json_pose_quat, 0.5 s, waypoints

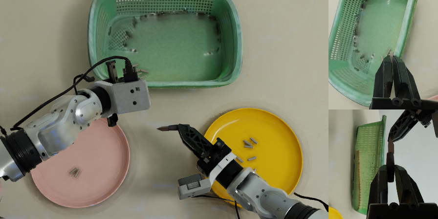R 303 -27 98, 62 78 -6, 7 2 100, 11. L 383 70 106, 60 -48 -64, -79 -28 -54, 4. Camera 81 -18 927, 30 3 -95, 11 -99 0
{"right": {"position": [0.303, -0.027, 0.098], "rotation": [0.214, 0.254, 0.681, 0.653], "gripper": 0.011}, "left": {"position": [0.383, 0.070, 0.106], "rotation": [0.025, -0.677, 0.601, -0.424], "gripper": 0.004}}

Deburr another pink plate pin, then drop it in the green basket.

{"right": {"position": [0.305, -0.029, 0.099], "rotation": [0.218, 0.254, 0.680, 0.652], "gripper": 0.000}, "left": {"position": [0.435, 0.083, 0.101], "rotation": [-0.051, -0.778, 0.501, -0.375], "gripper": 0.014}}
